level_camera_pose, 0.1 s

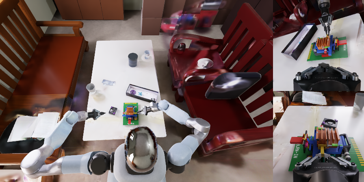R 29 1302 565, -79 62 1, -1 -3 100, 9. L -253 1172 506, 70 60 39, 16 40 -90, 0. Camera 1383, 2 85 53, 100 -2 0
R507825391421562501499497600009 L437793377570560539516540410000

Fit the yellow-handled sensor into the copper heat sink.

R507825391421562501499497600023 L437793377570560538516540410000
